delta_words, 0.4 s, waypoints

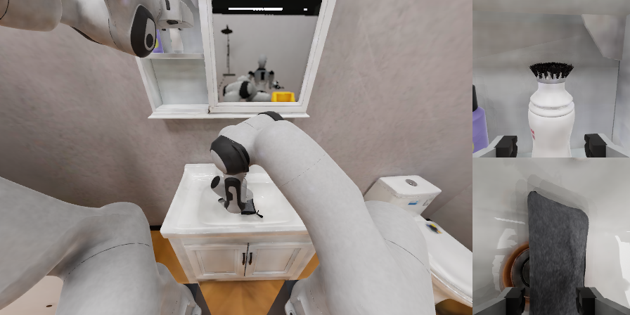R 37 733 588, 51 84 21, 86 -51 -4, 41. L -245 -113 720, 6 17 98, 100 -1 -6, 55. Camera 612, 0 55 83, 100 0 0

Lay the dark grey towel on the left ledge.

R right 5 down 13 away 7 ccw 1 L left 11 up 13 near 86 tipnear 1 cw 1 open 1
